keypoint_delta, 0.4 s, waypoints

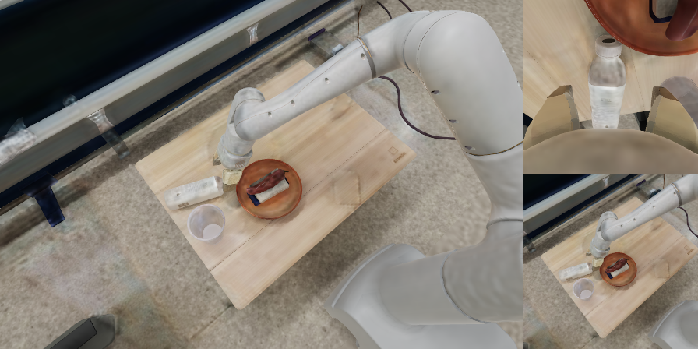R -121 805 404, -36 92 -13, 37 2 -93, 91. Camera 900, 0 89 45, 100 0 0

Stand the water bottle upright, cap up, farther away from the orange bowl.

R471536497480490502471487489
